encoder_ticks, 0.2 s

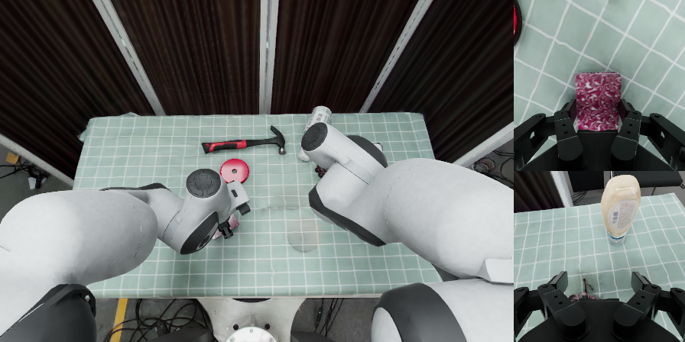R joints 9 16 -6 -130 -52 129 94, 513 -343 113, 0 -64 -77, -100 7 -6, 85. L joints -5 15 -15 -148 13 162 -17, 407 88 25, 0 0 -100, -86 -51 0, 55. Camera 192 -24 895, 41 1 -91, 3 -100 0
2145,2225,1982,570,1451,3514,3112,85,1996,2216,1878,361,2192,3893,1858,55

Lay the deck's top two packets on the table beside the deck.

2122,2268,2017,633,1592,3536,3032,85,1996,2216,1878,361,2192,3893,1858,45
